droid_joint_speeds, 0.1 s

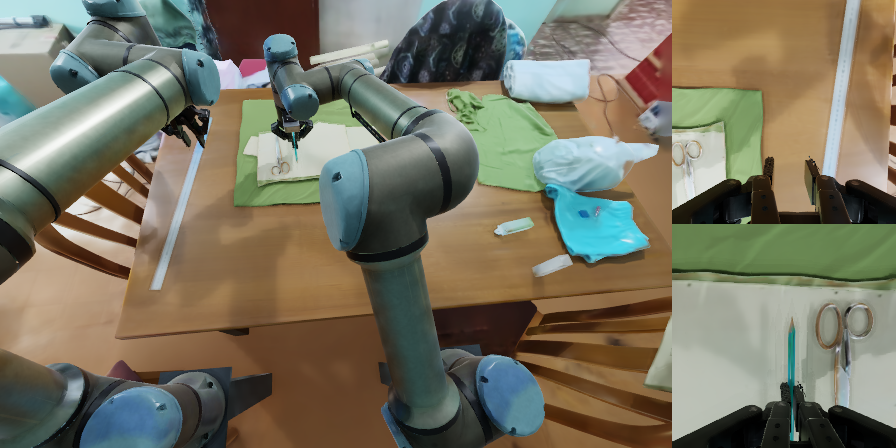R joints 108 -40 59 -109 -91 13, 718 60 55, 0 0 -100, -9 100 0, 5. L joints 78 -74 91 -108 -90 -12, 607 304 200, 0 0 -100, -1 100 0, 31. Camera 73 0 757, 44 -7 -90, -8 -100 3

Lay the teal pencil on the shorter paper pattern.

[0.00, 0.04, 0.02, -0.06, 0.00, 0.00, 0.99, 0.00, 0.00, 0.00, 0.00, 0.00, 0.00, 0.65]
